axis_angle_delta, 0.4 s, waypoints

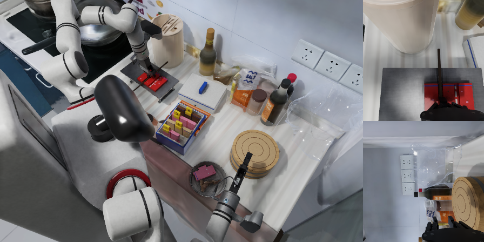R 382 -187 161, 86 52 0, 0 0 -100, 28. L 285 359 100, 14 4 -99, 34 -94 1, 0. Camera 9 -397 978, 27 46 -84, 86 -50 0

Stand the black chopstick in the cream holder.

right position: 0.0 0.0 0.0; rotation: -0.97 -0.20 0.11 0.1; gripper: 2.8
left position: -2.9 -1.0 1.4; rotation: -0.16 0.99 0.07 2.3; gripper: 1.9
